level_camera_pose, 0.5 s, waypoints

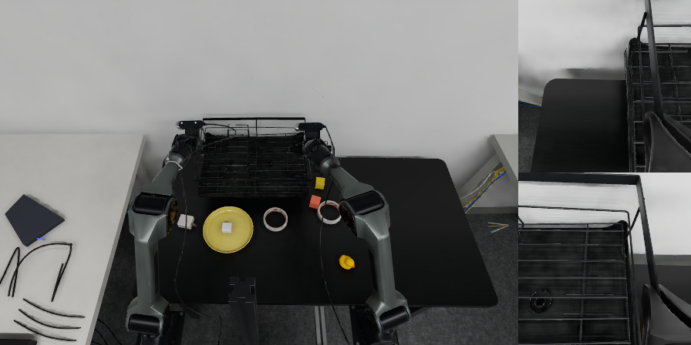R 171 902 730, 3 74 67, 100 -3 0, 2. L -225 904 732, 1 80 60, 100 0 -1, 2. Camera 1090, -1 82 57, 100 1 0
R543725432503574567600497500002 L444726433501580560600500499002

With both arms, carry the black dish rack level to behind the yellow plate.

R522728432502575567600498499000 L423729433501579561600500498000
